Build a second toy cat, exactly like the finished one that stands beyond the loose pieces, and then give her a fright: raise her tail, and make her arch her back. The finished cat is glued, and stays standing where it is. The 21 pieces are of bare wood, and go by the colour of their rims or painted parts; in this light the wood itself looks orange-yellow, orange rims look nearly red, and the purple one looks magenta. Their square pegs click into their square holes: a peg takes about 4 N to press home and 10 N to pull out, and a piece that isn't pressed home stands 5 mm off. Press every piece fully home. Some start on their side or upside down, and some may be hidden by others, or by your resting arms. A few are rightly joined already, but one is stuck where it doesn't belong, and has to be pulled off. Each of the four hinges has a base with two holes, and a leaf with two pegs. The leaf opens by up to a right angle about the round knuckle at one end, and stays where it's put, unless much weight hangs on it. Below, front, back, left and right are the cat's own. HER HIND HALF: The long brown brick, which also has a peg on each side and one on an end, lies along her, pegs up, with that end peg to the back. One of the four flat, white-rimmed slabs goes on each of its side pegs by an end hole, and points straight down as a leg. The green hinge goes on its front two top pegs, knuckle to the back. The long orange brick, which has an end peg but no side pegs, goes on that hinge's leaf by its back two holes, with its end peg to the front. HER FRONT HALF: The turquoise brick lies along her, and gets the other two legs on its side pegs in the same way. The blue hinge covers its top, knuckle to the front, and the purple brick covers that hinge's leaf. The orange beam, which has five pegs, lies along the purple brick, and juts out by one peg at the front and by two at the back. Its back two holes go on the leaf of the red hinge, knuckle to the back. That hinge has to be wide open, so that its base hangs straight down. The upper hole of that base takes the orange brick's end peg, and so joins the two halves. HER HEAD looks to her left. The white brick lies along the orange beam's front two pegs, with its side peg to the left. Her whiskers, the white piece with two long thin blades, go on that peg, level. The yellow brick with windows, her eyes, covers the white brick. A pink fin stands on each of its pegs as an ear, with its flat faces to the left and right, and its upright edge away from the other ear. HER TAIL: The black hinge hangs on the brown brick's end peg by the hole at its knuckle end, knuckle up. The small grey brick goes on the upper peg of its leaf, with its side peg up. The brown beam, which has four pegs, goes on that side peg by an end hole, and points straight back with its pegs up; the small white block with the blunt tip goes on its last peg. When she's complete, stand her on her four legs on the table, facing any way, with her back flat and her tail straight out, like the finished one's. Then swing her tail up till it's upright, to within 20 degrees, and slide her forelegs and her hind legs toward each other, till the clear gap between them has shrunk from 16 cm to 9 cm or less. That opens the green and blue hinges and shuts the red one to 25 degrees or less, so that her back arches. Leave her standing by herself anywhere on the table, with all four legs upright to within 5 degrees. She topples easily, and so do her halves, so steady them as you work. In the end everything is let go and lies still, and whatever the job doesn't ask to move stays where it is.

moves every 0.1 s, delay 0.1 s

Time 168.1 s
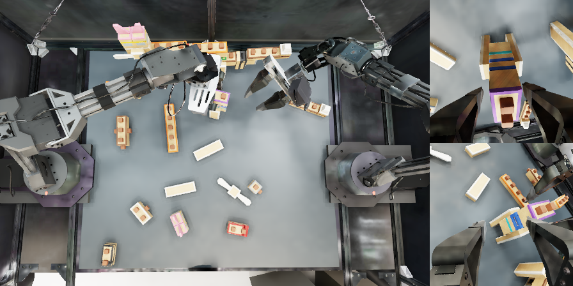C583 R523678296424548456435447554048 L505683305518598494529501596048

L494457503
L487457500504504498500
L481461498506509498500
L475472493509514498500
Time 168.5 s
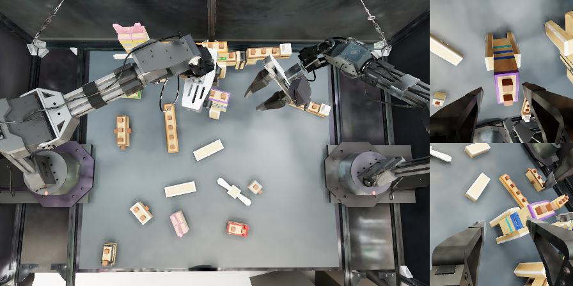C583 R523678296424548456435447554048 L502672305516598494532500595048

L469484488509517499500
L466491485510519500500
L465495483510520500500
L464500483510520501500
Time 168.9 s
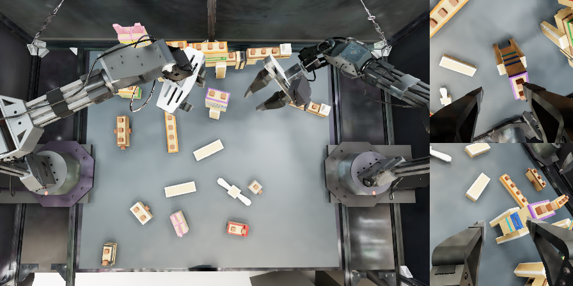C583 R523678296424548456435447554048 L491666301516599501551490585048

L463502484510520501500
L463505485510520502500
L463507486510520502500
L476506490507513501500
